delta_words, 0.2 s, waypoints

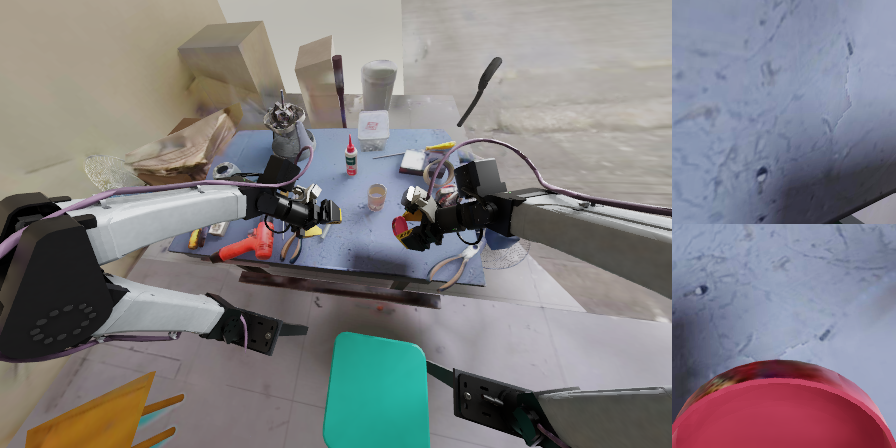R 121 468 239, -74 64 21, 37 13 92, 61. L -79 477 261, 64 77 4, 77 -64 2, 79. Camera 568, -10 87 48, 99 12 0

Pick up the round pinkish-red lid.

R left 23 up 45 away 2 tipaway 10 ccw 2 tipleft 15 close 4 L right 20 up 31 away 5 tipaway 2 ccw 2 tipright 17 open 1
